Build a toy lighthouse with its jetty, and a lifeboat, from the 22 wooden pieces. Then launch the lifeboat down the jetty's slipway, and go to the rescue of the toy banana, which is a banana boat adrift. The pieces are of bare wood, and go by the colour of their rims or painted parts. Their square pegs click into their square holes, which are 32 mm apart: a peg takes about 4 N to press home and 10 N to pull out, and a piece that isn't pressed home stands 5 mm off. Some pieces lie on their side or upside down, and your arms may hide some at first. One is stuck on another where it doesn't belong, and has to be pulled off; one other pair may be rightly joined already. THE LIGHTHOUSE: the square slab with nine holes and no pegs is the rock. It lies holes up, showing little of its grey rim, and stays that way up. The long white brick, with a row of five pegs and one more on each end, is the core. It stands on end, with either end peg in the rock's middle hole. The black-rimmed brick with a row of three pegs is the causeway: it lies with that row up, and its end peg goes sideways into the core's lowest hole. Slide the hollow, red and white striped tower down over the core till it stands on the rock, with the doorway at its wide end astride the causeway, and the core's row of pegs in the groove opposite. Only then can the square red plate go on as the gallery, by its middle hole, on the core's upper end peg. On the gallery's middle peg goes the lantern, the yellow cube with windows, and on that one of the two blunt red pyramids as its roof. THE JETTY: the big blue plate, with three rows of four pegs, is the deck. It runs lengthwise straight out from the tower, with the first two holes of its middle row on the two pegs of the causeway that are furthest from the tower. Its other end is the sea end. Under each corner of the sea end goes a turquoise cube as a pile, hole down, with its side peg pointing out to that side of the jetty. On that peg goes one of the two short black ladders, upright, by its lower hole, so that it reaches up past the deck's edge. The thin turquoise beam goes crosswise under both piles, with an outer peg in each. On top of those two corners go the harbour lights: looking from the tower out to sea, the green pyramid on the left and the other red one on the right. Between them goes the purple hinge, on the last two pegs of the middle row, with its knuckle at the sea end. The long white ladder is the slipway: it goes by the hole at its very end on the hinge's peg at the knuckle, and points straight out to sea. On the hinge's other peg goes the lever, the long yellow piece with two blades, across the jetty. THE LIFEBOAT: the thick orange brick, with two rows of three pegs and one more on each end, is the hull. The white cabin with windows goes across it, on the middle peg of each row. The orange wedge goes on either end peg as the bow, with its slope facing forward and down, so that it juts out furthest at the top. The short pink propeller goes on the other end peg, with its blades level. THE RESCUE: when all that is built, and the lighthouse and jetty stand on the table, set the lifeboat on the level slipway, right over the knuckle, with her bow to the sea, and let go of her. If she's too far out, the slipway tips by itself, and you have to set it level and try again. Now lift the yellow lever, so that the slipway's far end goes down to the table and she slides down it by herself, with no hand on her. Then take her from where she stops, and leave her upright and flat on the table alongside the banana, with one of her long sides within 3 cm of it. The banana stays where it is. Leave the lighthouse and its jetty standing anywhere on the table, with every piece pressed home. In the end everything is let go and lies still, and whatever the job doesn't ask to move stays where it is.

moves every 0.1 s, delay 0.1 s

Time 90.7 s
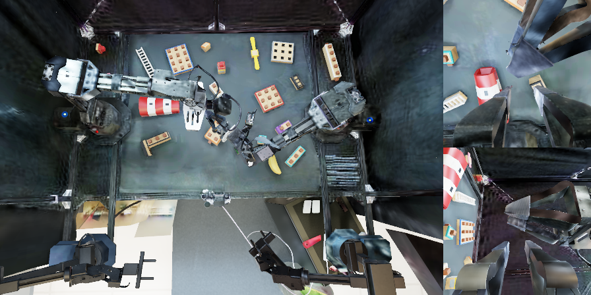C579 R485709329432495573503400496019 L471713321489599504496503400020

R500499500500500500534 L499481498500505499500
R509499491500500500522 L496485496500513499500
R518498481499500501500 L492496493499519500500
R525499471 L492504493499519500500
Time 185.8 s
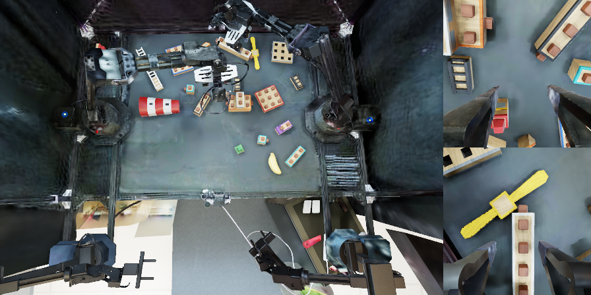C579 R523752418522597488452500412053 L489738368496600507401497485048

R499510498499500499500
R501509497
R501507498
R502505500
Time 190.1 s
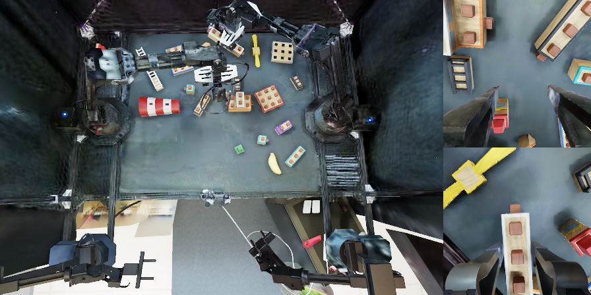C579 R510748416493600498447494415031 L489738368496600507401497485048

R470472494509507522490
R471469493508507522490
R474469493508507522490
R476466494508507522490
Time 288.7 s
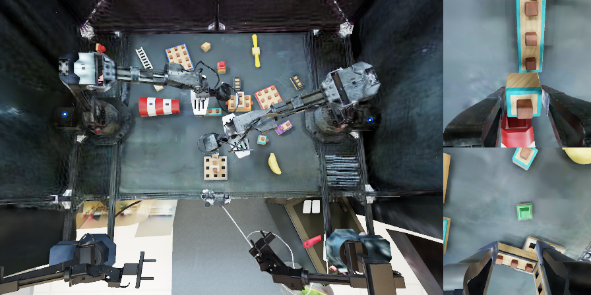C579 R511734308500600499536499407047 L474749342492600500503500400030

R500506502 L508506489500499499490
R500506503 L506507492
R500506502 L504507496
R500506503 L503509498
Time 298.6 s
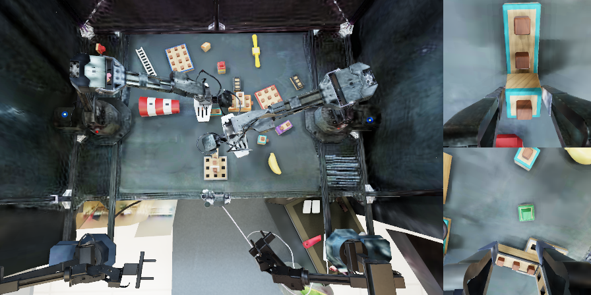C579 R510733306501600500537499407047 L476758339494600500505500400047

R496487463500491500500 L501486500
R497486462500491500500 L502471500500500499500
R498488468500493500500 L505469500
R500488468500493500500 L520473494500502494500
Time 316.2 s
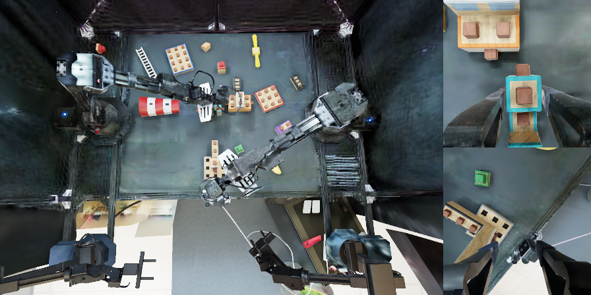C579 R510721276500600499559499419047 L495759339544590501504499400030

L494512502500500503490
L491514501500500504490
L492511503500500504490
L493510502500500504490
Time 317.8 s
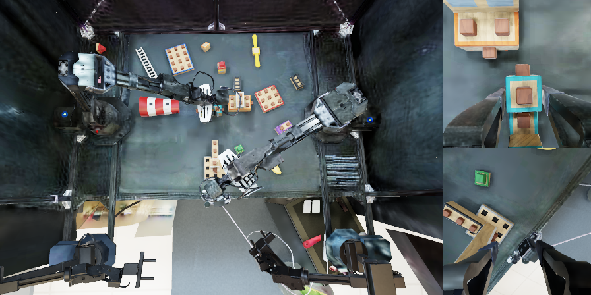C579 R510721276500600499559499419047 L495759339544590500504498400030

L501499503
L500499503
L500500503
L500500504
L501500503
L501500503
L500499503
L500500503
L500499503
L501499503
L500500502
L500500503
L501499503
L500500504
L500499503
L500501503
L500500503
L500499503
L501499503
L500500504
L500500503
L499501503
L500499504
L501499503
L500500503
L500500503
L500500502
L501499503
L501499504
L501500504
L500500503
L501500502
L500499504
L501500504
L500500503
L500500503
R495498498502493499506 L500501502501500500519
R490495495503485499506 L500500504501499500519
R487495493505481499500 L495488504500499500513
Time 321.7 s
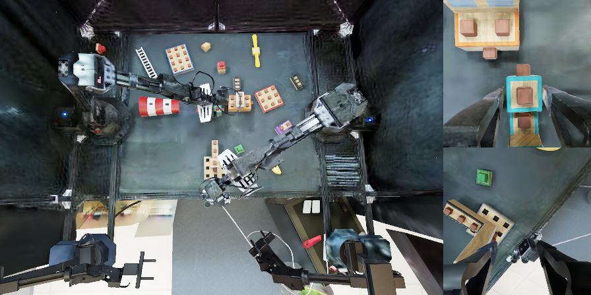C579 R509720276500600501565500424052 L495759340544590501504499400046

R487496494506481499500 L490476502
R490497494506483499500 L490464509499498500500
R492498493505484499500 L494457515500496500500
R493499494505486498500 L496459520500496501500
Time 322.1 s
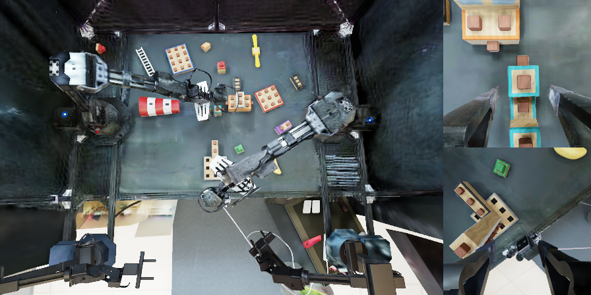C579 R505717274500600508580505440052 L491752341541591500505498400048

R493498494504486498500 L499457524500495501500
R494499495504486498500 L499458528500495502500
R494499495504487498500 L499460529500495502500
R495500495504487498500 L496463531500494503500
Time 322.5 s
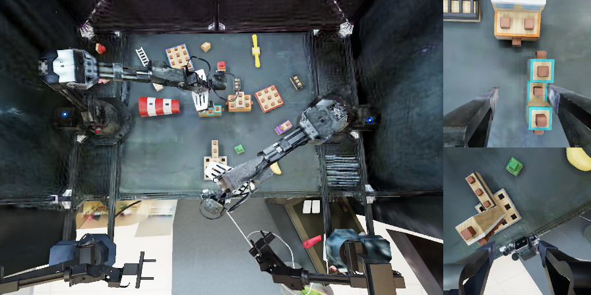C579 R503716273500599513588506454052 L489741348537593502511498401048

R496500494505487498500 L494463534501493504500
R497499494504487498500 L492466534501493504500
R498500495504487497500 L490471537500493505500
R498500496504486497500 L488476539500492506500
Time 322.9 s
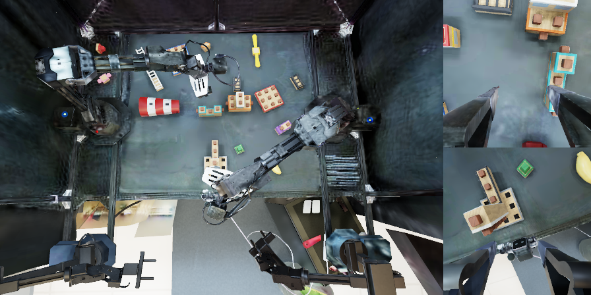C579 R501715272500598517595506468052 L486733358529596504519499402048

R499501495504487497500 L488481538500492506500
R499500496504488497500 L486486538499492507500
R501502495504487496500 L484489539499492507500
R501502497504487496500 L484488539499492507500
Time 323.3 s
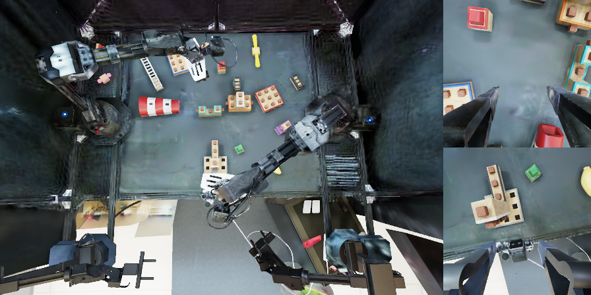C579 R501714271500598522599504484052 L480728370520598505529499404048

R502503497504488496500 L481490538498491507500
R502504498504488496500 L479492537498491507500
R503504498503488496500 L479492536498492507500
R503506500501493498500 L478492536498492507500
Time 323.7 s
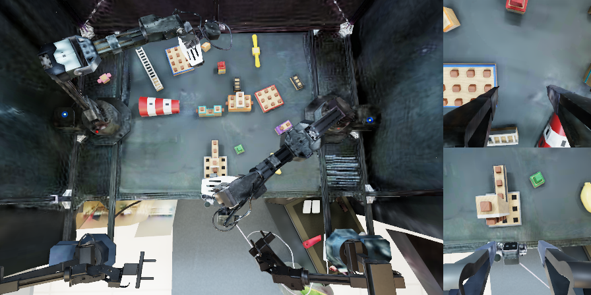C579 R501715270500597526600500499052 L473726381511599504539499408048

R502511502 L475495535497491507500
R502508505499500501500 L475497533497491507500
R503501504 L474505532497492507500
R501498503 L475512529497492506500
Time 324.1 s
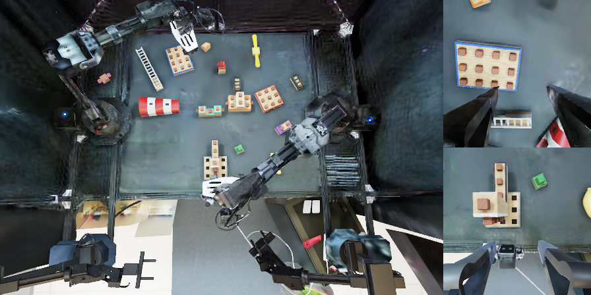C579 R502719270500596527600500502052 L465726391502600500549499413048

R501497502 L477515525498493506500
R501497502 L484510517498495504500
R501497502 L486511512498496503500
R501496502 L488512510498497503500
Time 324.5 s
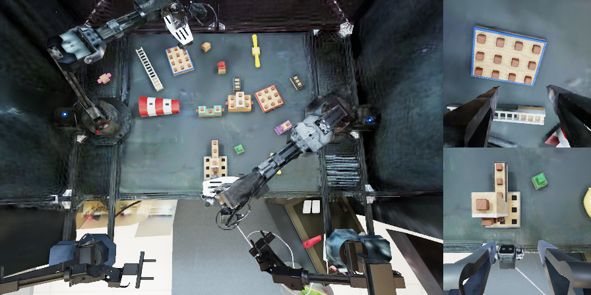C579 R502719271500596527600500502052 L459730397497600498555500416048

R500496502 L487512510499497502500
R501496502 L489512509499497502500
R501496502 L490510508499498502500
R500496502 L491508507
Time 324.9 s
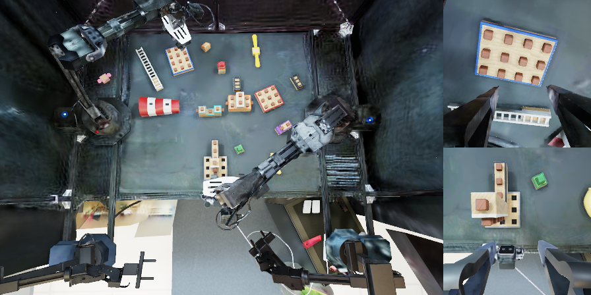C579 R502719271500596527600500502052 L456734399495600496557500418048

R501496502 L491507505499499502500
R500496502 L492507506
R501495501 L493506506499498502500
R500496502 L492505505
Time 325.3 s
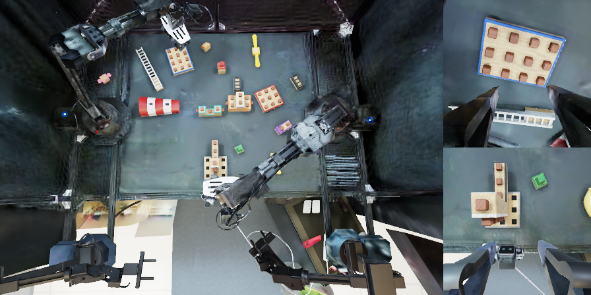C579 R502719271500596527600500502052 L455736401494600495558500419048

R500496502 L495503504
R501495502 L495501503
R501496502 L497501502
R500496503 L497501502
R500496502 L496500502
R501496501 L497500502
R501496502 L497500502
R501496501 L496501502
R501496502 L497500503
R501495502 L498500501
R500495503 L497500502
R500495502 L497500502
R500495503 L497499502
R500495503 L497501502
R500495502 L497500502
R500496501 L497500502
R501495501 L497500502
R501494502 L497500503
R500496502 L498499501
R501495501 L497500502
R500496502 L497500503
R501497502 L497500502
R500496501 L497501502
R501495502 L496500502
R500495501 L497500502
R501496501 L497500502
R497476504496500504500 L497500502
R493457505493500509500 L497500503
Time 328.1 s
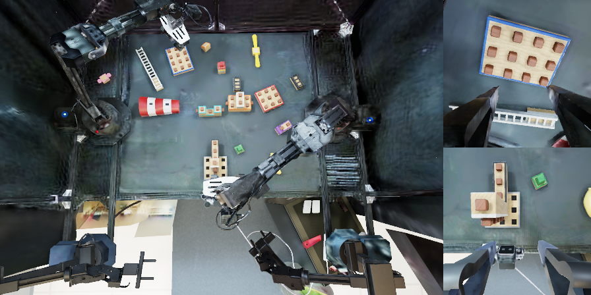C579 R502719270499596526600500502052 L454737401493600495559500419048

R484459515492500511500 L497500503
R478473524494500509500 L497500502
R477501526498500503500 L498500502
R482523524501500497500 L498500502
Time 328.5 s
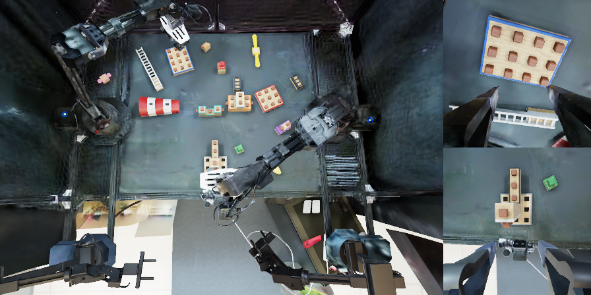C579 R495708276490598519599510502052 L453737401493600495559500419048

R486534518503500495500 L498499501
R491543514504500492500
R494543511504500492500
R497539510504500492500
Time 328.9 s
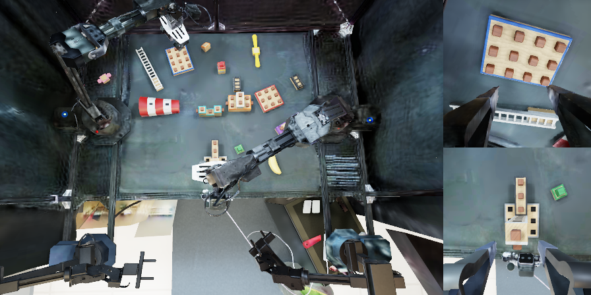C579 R491719281495597523600505502052 L453737401493600495559500419048

R499528507503500494500
R501525506502500496500
R500523508501500497500
R500519507
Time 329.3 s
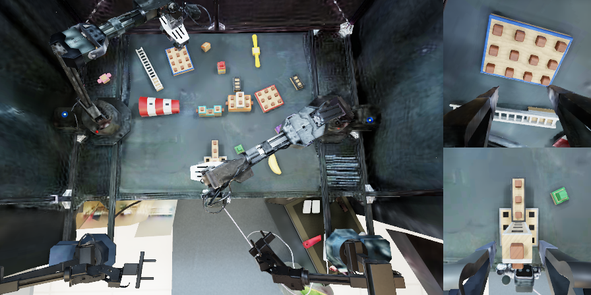C579 R491728282499597526600500503052 L453737401493600495559500419048

R500512508500502499500
R501508506
R501505505
R500504505
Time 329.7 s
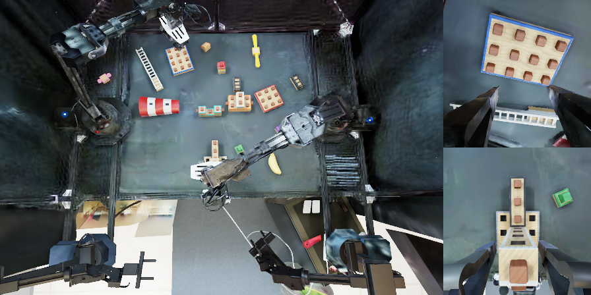C579 R491733284501597526600499502052 L453737401493600495559500419048

R500503505
R501504504 L501498501
R500500504
R500498503
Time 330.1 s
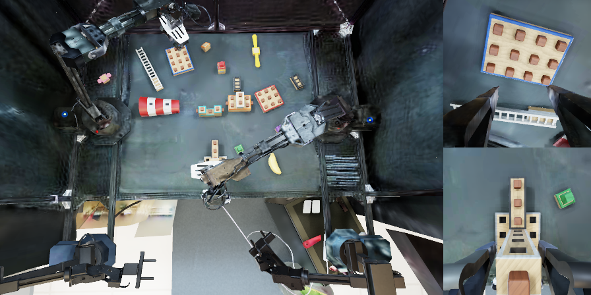C579 R491736284501597526600499502052 L453737401493600495559500419048

R500496503500501501467
R500496503500501501467
R500496502499501501479
R501496503500501500489
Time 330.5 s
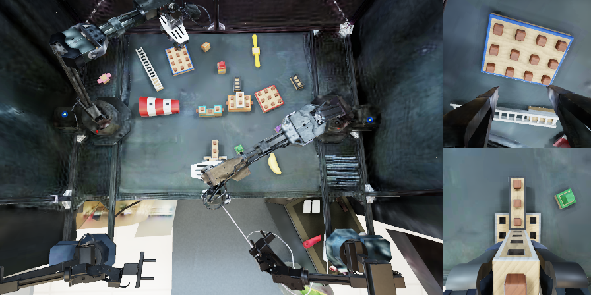C579 R491736285500597526600499502031 L453737401492600495559500419048

R500495503500501501489
R500495503500501500489
R501496501
R500496503
R499495501
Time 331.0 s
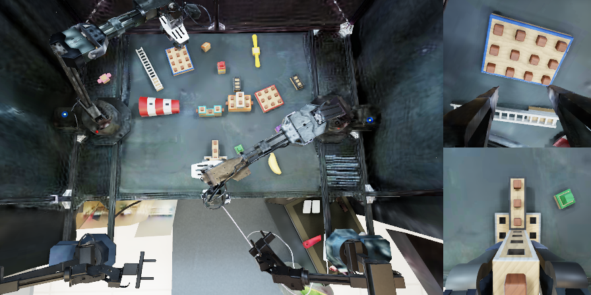C579 R491736285501596526600499502031 L453737401493600495559500419048

R499496502
R499497502
R499497501
R499496501
R499497502
R498496501
R499497501
R499497502
R499496500
R498496502
R499497502
R498497502
R499497502 L499503504500507500507
R499497501 L497506509500513499507
R499496501 L494509512500516499500
R499497502 L492511514500516499500
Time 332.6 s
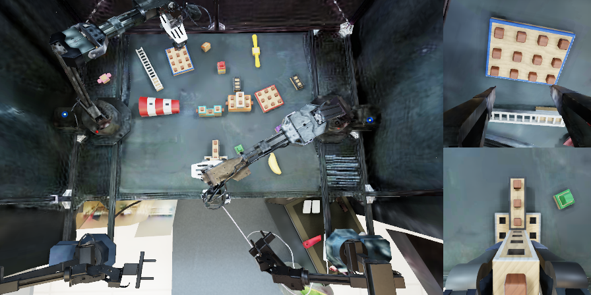C579 R491736285501596526600499502031 L451738404493600496548500412054

R499496501 L495509508499510500500
R499496502 L495512504499506500500
R499497501 L497514500499504501500
R499496501 L497515500499504501500
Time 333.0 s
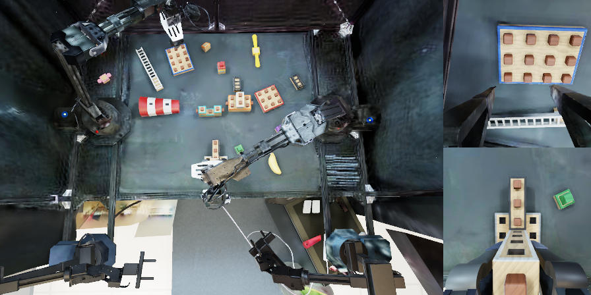C579 R491736285501596526600499502031 L450740407494600497538500407054

R499496501 L496516500499503501500
R498495501 L495516500498502501500
R499497501 L495515500498502501500
R498496502 L496515499499503501500
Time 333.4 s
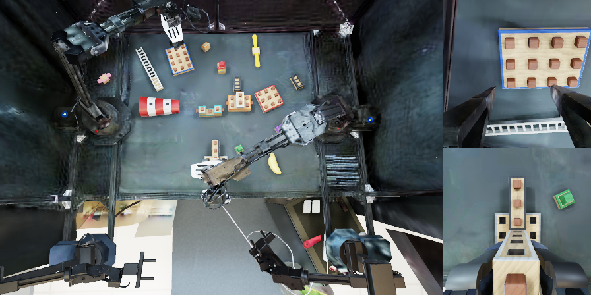C579 R491736285501596526600499502031 L449743408495600497535499406054

R499496501 L496512498
R498497502 L496510496
R499496502 L496507497
R499497502 L496507496
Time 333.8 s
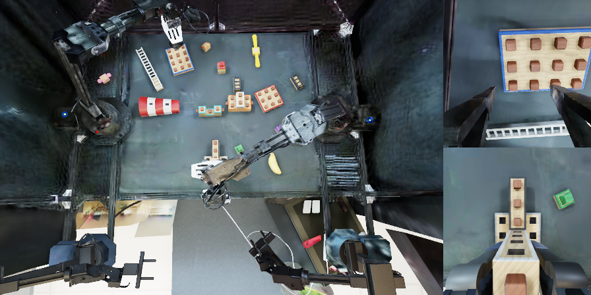C579 R491736285501596526600499502031 L449745408495600498533499406054

R499497502 L498504499
R499497501 L499504499
R499498501 L498504499
R499497502 L498504499
R499497502 L498504498
R499497502 L497504499
R499497502 L498503499
R499497502 L498503498
R499497501 L498503498
R499498501 L498503498
R500497501 L498503498
R500497501 L498503499
R498497502 L498502500
R499497502 L498503498
R499497502 L499502499
R499497501 L499503498
R498497502 L498503498
R499496501 L498503499
R499498501 L498503499
R499496502 L499502499
R499497501 L499502499
R499497502 L498503499
R498496501 L498503499
R499498502 L498503498
R499497500 L498503499
R499497501 L499502499
R499497501 L499502499
R499497502 L499502499
R498497501 L498502499
R499496501 L498502499
R499496501 L499502498
R499497502 L498502499
R498497501 L499501499
R499497502 L499502499
R498496502 L499502499
R499497502 L499502499
R498497501 L498502500
R499498501 L500513497
R499498501 L501522495
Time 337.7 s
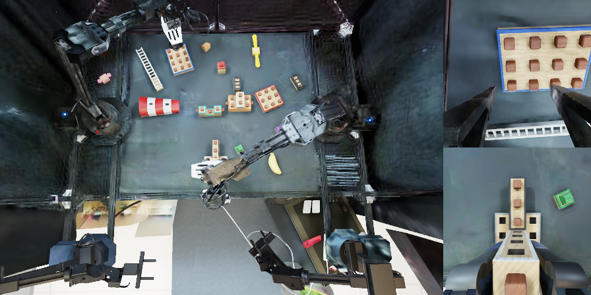C579 R491736285501596526600499501031 L448746408494600497533499406054

R499497501 L502526494499500501500
R499498501 L502519495
R499498501 L502514495
R499497501 L502514495
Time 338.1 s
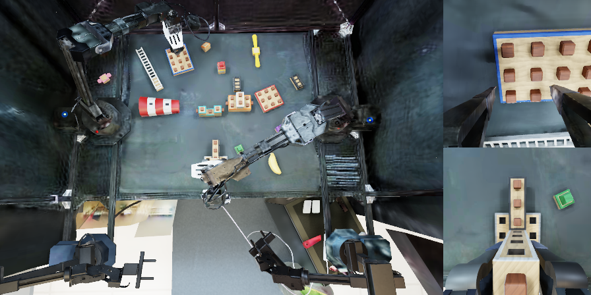C579 R491736285501596526600499501031 L448753408494600496533499406054

R499497502 L502513496
R499497502 L502513496
R499498501 L501511495
R499498502 L502510496
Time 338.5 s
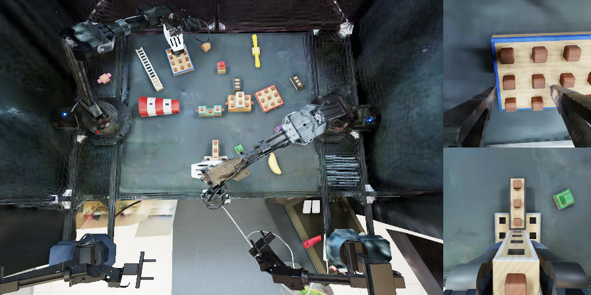C579 R491736285501596526600499501031 L448757408494600496533499406054

R499498501 L501509496
R499498501 L502511496
R499498502 L502509496
R499497501 L501505496
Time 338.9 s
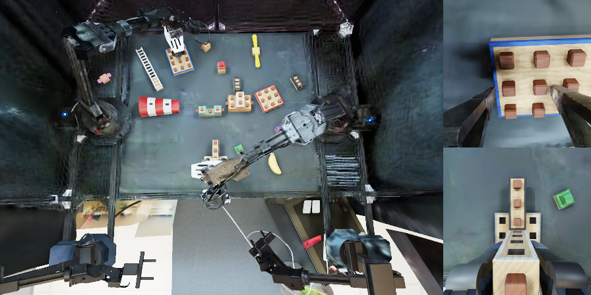C579 R491736285501596526600499501031 L448759408494600496533499406054

R499497501 L501503495
R499497501 L501503495499500501479
R499498501 L502501495500500500479
R499498501 L501502496500500500487
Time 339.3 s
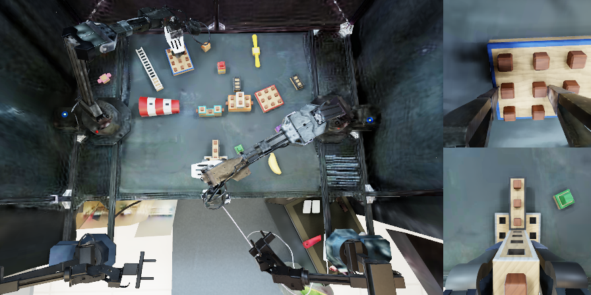C579 R491736285501596526600499501031 L448759408493600496533499406045

R499497502 L502502495499500501489
R499496501 L502502495499500501489
R499498501 L500503496499500501489
R498496501 L501503496
R499497502 L501503496
R499497501 L502502497
R499498502 L500503496
R498498501 L501503496
R499496502 L501502496
R499497501 L501503496
R499498501 L502501496
R499498501 L502502497
R499498501 L501502496
R499497501 L501503496
R499498501 L501503496
R499497502 L501503496
R499497501 L501502496
R499498501 L502503496
R499497502 L501502496
R499498501 L501502496
R499497502 L502501497
R499498502 L501502496
R499498503 L501503495
R499498501 L502501496
R498496501 L502502496
R499498501 L501503496
R499497501 L502502496
R498498502 L501503495
R499497501 L501503496
R499497502 L502501497
R499498502 L500502497
R499498502 L501502497
R500498501 L501502497
R499498501 L501502496
R499497502 L502502496
R499497501 L501502497
R499497500 L501503496
R500497499 L501503496
R499498500 L502502497
R499497502 L501502497
R500497500 L501501497
R499496500 L501501497
R500498500 L502502497
R499498500 L503489498500500500490
R499498500 L505473500502500498490
R500497500 L514469491502502498490
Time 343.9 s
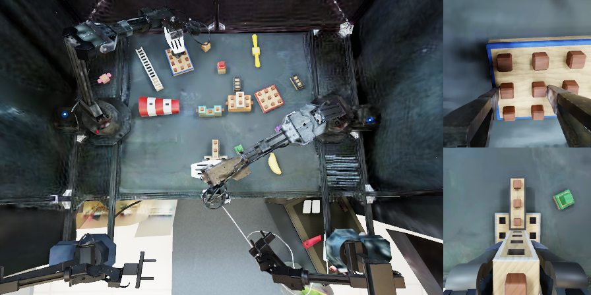C579 R491736285501596526600499501031 L448759406491599494534498406045

R499497501 L525464485502503497490
R499498500 L527467484503504497490
R499497499 L528472479503505497490
R500498501 L529475476503504496490
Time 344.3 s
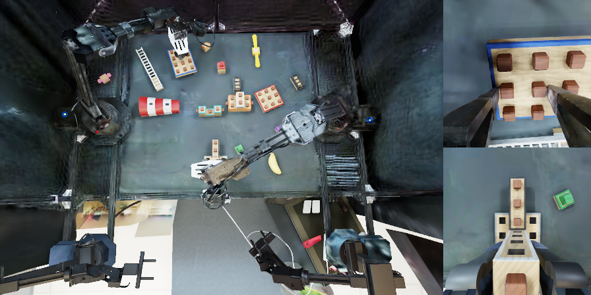C579 R491736285501596526600499501031 L454752400491599495530498405045

R499497500 L530477477502504496490
L530477474502505496490
R500498500 L530477472502505496490
R499497500 L527478472502504496490
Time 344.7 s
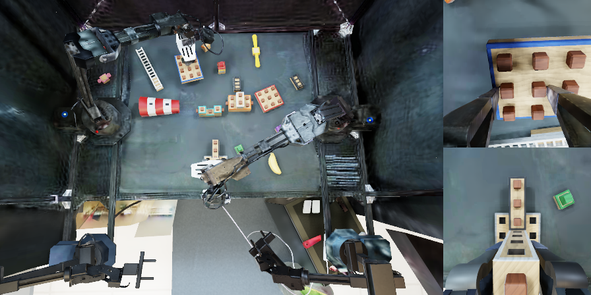C579 R491736285501596526600499501031 L462749391490599495526498403045

R499497500 L526479471502504496490
R499497500 L526478468502504496490
R499498501 L525478470502504496490
R499498500 L524478467502504496490
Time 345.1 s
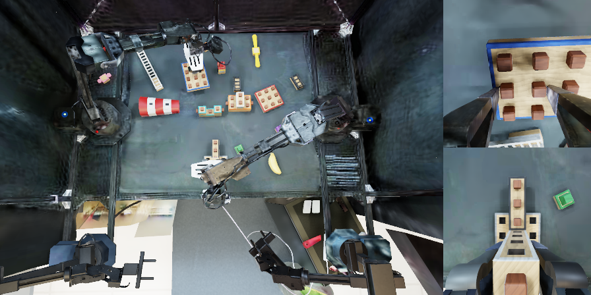C579 R491736285501596526600499501031 L469747380490599496521498402045

R499497500 L522477466502504496490
R499497501 L521477468502504496490
R500498500 L519478466501505496490
R500499501 L519478465501505495490
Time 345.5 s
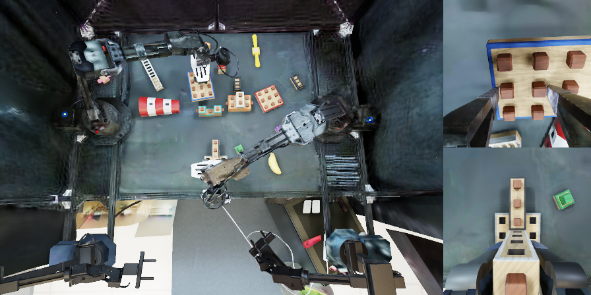C579 R491736285501596526600499501031 L475744368490599497517499401045

R499497501 L518478466501504496490
R499498501 L517478464501504496490
R499498501 L516477462501505495490
R500497500 L514478463501505495490
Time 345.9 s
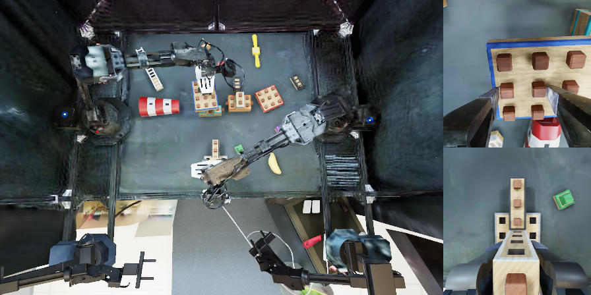C579 R491736285501596526600499501031 L479742356489599498512499401045

R499498501 L512478462500505496490
R499496500 L511477462500504496490
R500497500 L510479464500504496490
R499498501 L508482476501503495490
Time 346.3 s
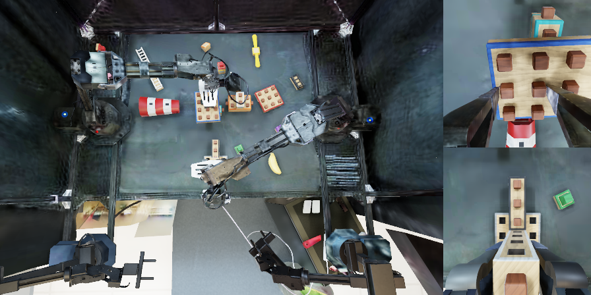C579 R491736285501596526600499501031 L481740343489599498507499400045

R499497500 L506488482500502496490
R499497500 L505493485500501496490
R499497502 L504497486500502497490
R499496500 L502500486
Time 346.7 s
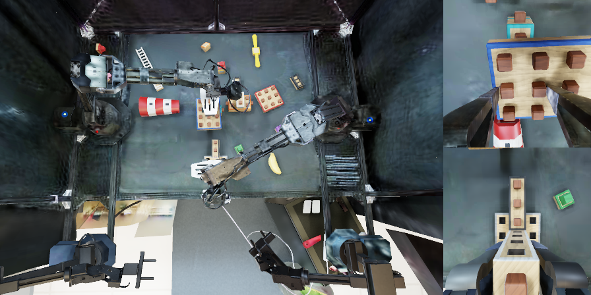C579 R491736285501596526600499501031 L483740338490600498505499400045

R499498500 L501499489
R500498500 L501501493
R499498500 L501502498
L501503500
